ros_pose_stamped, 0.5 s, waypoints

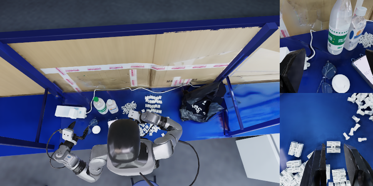R 213 -26 23, 16 44 -89, 94 -35 -1, 25. L 163 281 181, 89 -36 -29, -37 -93 4, 80. Camera -34 -40 1026, 40 -2 -91, -7 -100 0
right_pose: {position: {x: 0.2126, y: -0.0257, z: 0.0231}, orientation: {x: -0.798, y: -0.553, z: -0.194, w: 0.140}}
right_gripper: {position: 0.0246}
left_pose: {position: {x: 0.1626, y: 0.2812, z: 0.1813}, orientation: {x: 0.790, y: -0.138, z: 0.584, w: 0.128}}
left_gripper: {position: 0.0798}

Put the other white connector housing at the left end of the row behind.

right_pose: {position: {x: 0.2106, y: -0.0271, z: 0.0185}, orientation: {x: -0.799, y: -0.553, z: -0.195, w: 0.135}}
right_gripper: {position: 0.0258}
left_pose: {position: {x: 0.1626, y: 0.2812, z: 0.1813}, orientation: {x: 0.790, y: -0.139, z: 0.584, w: 0.128}}
